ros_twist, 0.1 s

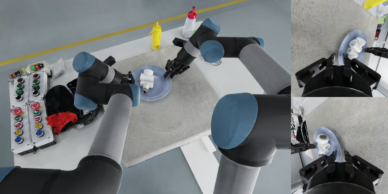R 697 -260 82, 0 54 -84, 0 -84 -54, 28. L 696 -60 81, 0 -55 -84, 0 -84 55, 28. Camera 178 64 845, 49 -19 -85, -36 -93 0

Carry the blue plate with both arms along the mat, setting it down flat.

right_twist: {linear: {x: 0.001, y: -0.011, z: 0.014}, angular: {x: 0.00, y: 0.00, z: 0.00}}
right_gripper: {position: 0.028}
left_twist: {linear: {x: 0.002, y: 0.014, z: 0.018}, angular: {x: 0.00, y: 0.00, z: 0.00}}
left_gripper: {position: 0.028}
